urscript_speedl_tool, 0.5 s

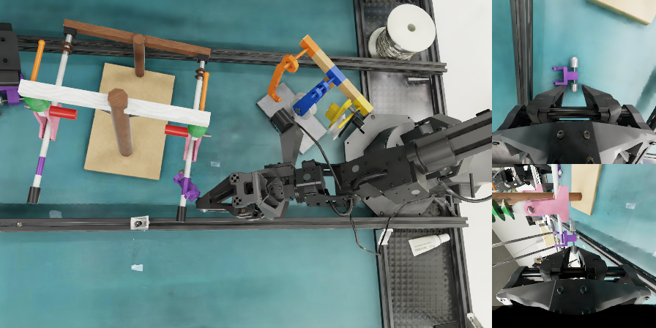R 90 645 88, -87 50 -7, 50 87 1, 14. L -254 744 259, 27 96 6, 21 0 -98, 37. Camera 758, 22 95 22, 98 -22 0

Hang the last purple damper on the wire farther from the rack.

speedl(in_tool([-0.011, 0.000, 0.013, 0.00, 0.52, 0.05]), a=5) # right
rq_move(255) # right
speedl(in_tool([0.000, 0.000, 0.000, 0.00, 0.00, 0.00]), a=5) # left
rq_move(140) # left
